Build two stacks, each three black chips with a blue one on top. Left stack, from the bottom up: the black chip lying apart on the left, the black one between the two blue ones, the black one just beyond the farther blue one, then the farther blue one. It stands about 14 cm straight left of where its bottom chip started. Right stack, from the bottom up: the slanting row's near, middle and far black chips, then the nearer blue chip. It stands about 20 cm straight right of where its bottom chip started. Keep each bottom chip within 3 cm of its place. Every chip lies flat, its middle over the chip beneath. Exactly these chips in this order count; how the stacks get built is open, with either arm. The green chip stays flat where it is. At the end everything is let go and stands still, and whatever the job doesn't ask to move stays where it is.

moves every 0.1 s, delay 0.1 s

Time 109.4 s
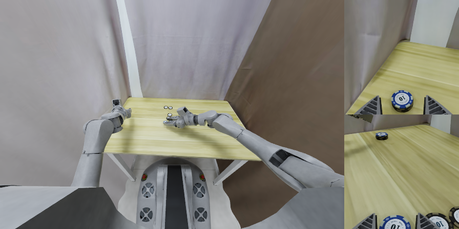C542 R490639385423550541547500588045e594589276 L413623399474550583595500530051e425597248 E500542

R499504499
R499504499
R498504499
R499503498
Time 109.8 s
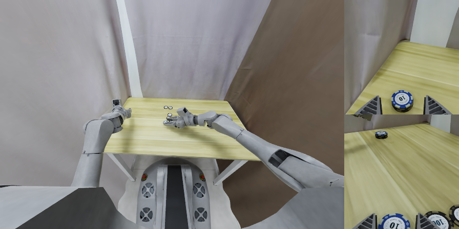C542 R490640385423550541547500588045e594589276 L413623399474550583595500530051e425597248 E500542

R499502498
R499502498
R499502498
R499502498
R500502498
R500502499
R500502499
hold
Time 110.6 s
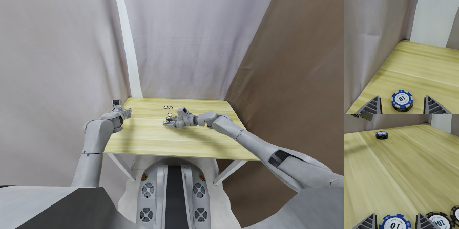C542 R489640385423549541547500588045e594589276 L413623399474550583595500530051e425597248 E500542

hold
R500501499500500499483
R500502499500500499483
R500502499499500500492
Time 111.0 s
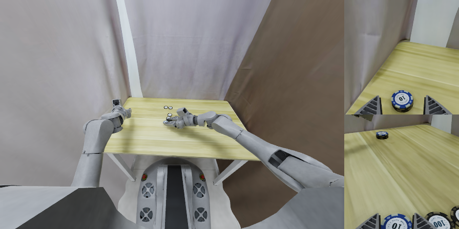C542 R489640385423549541547500588037e594589276 L413623399474550583595500530052e425597249 E500542

R501501500499500500493
R501501500499500500493
R501501500500500500493
R501493500
R501484500
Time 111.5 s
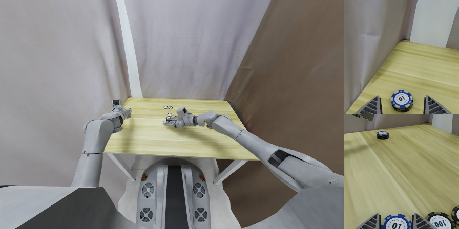C542 R489640385423550540546500589036e594589276 L413623399474550583595500530052e425597248 E500542

R501485502
R502491504
R501494504
R501494504
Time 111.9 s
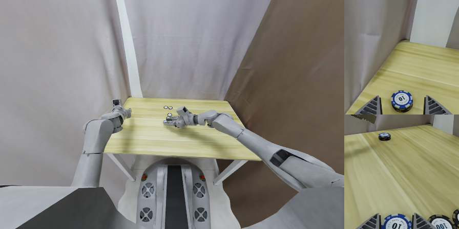C542 R489638384423550540546500589036e595589276 L413623399474550583595500530052e425597248 E500542

R501494504
R501494504
R501496503
R500497502
R500498501
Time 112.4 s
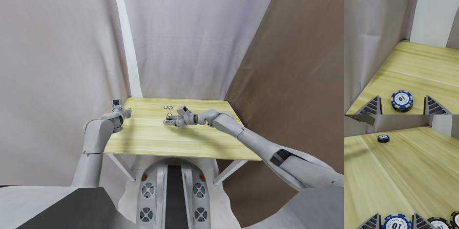C542 R489636385423550540546500589036e595589276 L413623399474550583595500530052e425597248 E500542

hold
hold
hold
R510498502500504500490
R519495504500508500490
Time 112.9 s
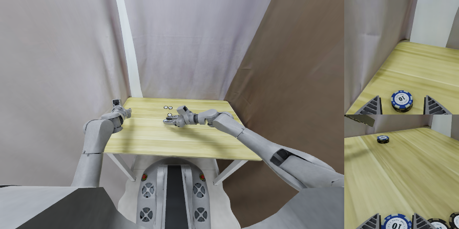C542 R491634386424549542548500587036e596589275 L413623399474550583595500530052e425597248 E500542

R528499501499511499490
R533500501498513499490
R527502499498510500490
R526504498498509500490
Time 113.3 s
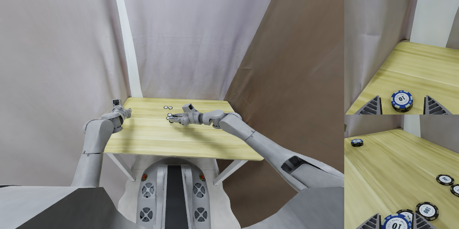C542 R501632389431549553561500579036e599589270 L413623399474550583595500530052e425597249 E500542

R532502501499510500490
R534502500499511499490
R534504500499511499490
R534504500499511500490e499505479
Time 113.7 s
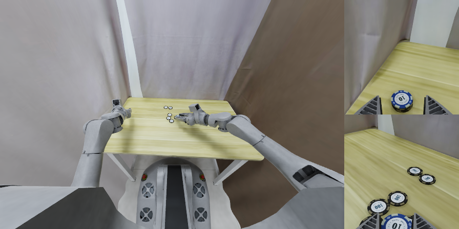C542 R514630392440549563572499569036e602589263 L413623399474550583595500530052e425597249 E500542

R533504501499511500490e497505480
R532505500498511500490
R533504501498511500490
R532504501499511500490
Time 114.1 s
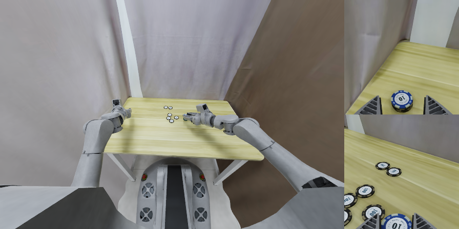C542 R529629395451550572583499556036e602591257 L413623399474550583595500530052e425597249 E500542

R532504501499511500490
R533504502499511501490
R532504502499510501490
R532504502499511500490
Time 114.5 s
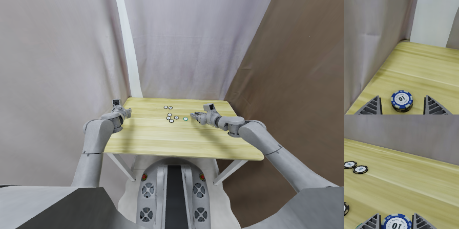C542 R544629397464550579591499542036e601592252 L413623399474550583595500530052e425597249 E500542

R533504503499511500490e488507491
R532504503499511501490
R534505503499512500490
R534505503499512500490
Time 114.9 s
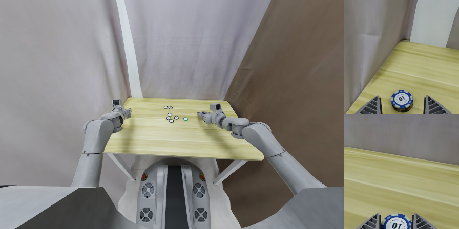C542 R560629400479550584597499525036e597594249 L413623399474550583595500530052e425597248 E500542

R532504503499511500490
R533505504499511501490
R535507504499511501490
R533508504499511500490
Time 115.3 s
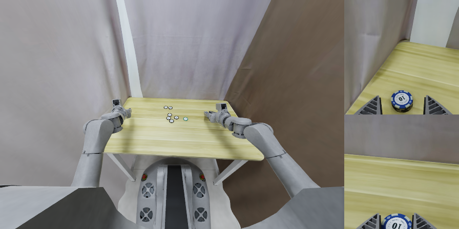C542 R572629403491550586599499511036e594595249 L413623399474550583595500530052e425597248 E500542

R518507501499507500490
R515505502500506500490
R519505503500507500490
R520504504501508500490
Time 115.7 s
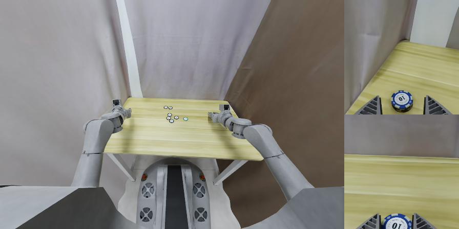C542 R582632403501551586600500499036e591597249 L413623399474550583595500530052e425597249 E500542

R515502504501506500490
R511504503501505500490
R509505503500504500490
R506506502500504500490
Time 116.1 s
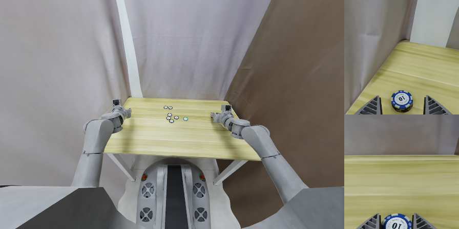C542 R587633404507551586600500492036e588598249 L413623399474550583595500530052e425597248 E500542

R503505502
R500505501
R500505501
R498506501
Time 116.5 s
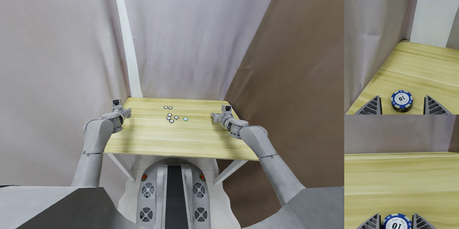C542 R588635405509551586599500489036e587598250 L413623399474550583595500530052e425597249 E500542

R498506500
R498505500
R498504500
R498503499
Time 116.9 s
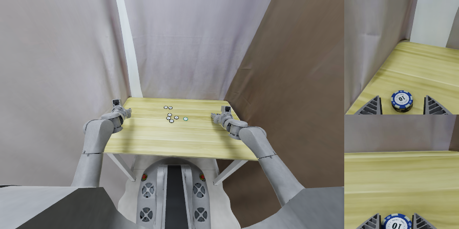C542 R589636405509551586599500489036e587598249 L413623399474550583595500530052e425597249 E500542

R498502499
R498502499
R498502499e494502498
R498502499e495502499
R500502499
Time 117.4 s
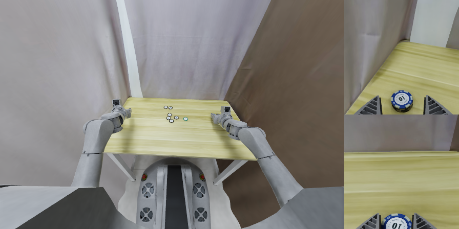C542 R588636405509550586599500490036e586598249 L413623399474550583595500530052e425597249 E500542

hold
hold
R501500500500500500517
R500500500500500500517
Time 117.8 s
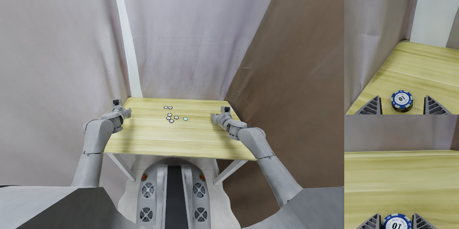C542 R588637405509551586599500490039e586598249 L413623399474550583595500530052e425597249 E500542

R500501500500500500513
hold
hold
hold
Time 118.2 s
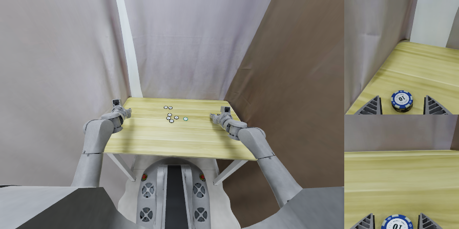C542 R588637405509551586599500490051e586598249 L413623399474550583595500530052e425597249 E500542

hold
R500495498
R500490497
R497482489
R495478481
R494483479
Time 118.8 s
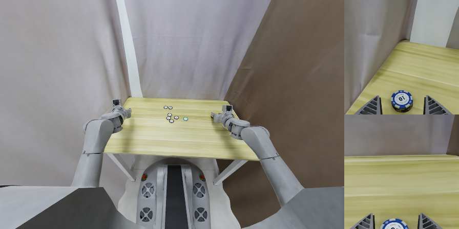C542 R588630401510550586599499489051e586598247 L413623399474550583595500530052e425597249 E500542

R494490481
R495494483
R496495486
R496496489
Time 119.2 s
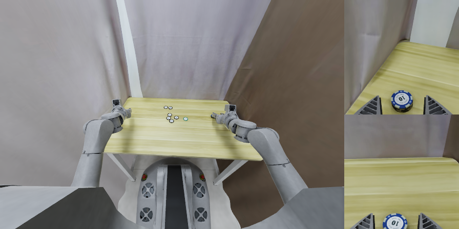C542 R588626395510550586599499489051e586598242 L413623399474550583595500530052e425597249 E500542

R496498494
R497499495
R497498494
R497498494
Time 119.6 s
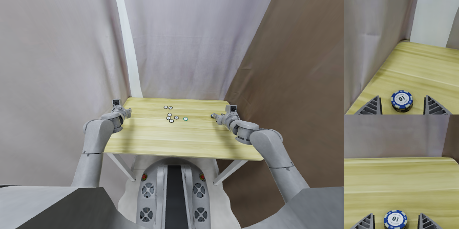C542 R587625393510550586599499489051e586598240 L413623399474550583595500530052e425597248 E500542

R497499494
R497499494
R497499494
R497499496
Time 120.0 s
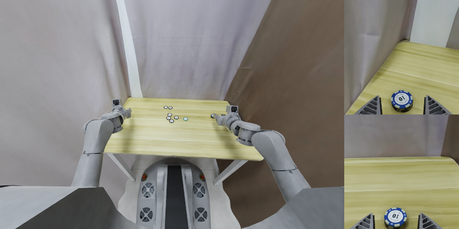C542 R587624391510550586599499489051e586598238 L413623399474550583595500530052e425597248 E500542

R497500498
R498500499
R498500499
R498500500
R497500500
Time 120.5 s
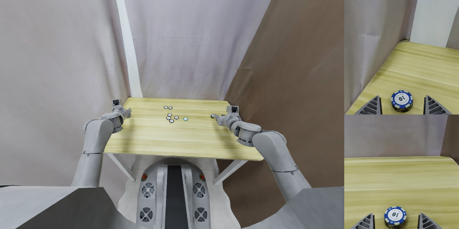C542 R587624390510550586599499489051e586598238 L413623399474550583595500530052e425597249 E500542

hold
hold
hold
hold
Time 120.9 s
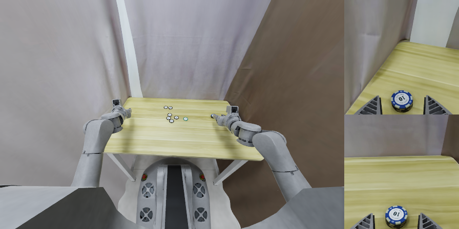C542 R587624390509551586599500489051e586598238 L413623399474550583595500530052e425597248 E500542

hold
hold
hold
hold
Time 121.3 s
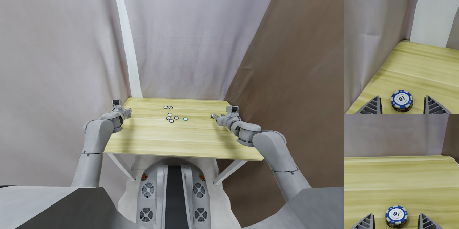C542 R587624390509551586599500489051e586598238 L413623399474550583595500530052e425597248 E500542

hold
hold
hold
hold
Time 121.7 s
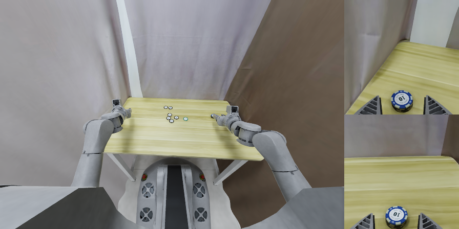C542 R587624390509551586599500489051e586598238 L413623399474550583595500530052e425597248 E500542

done
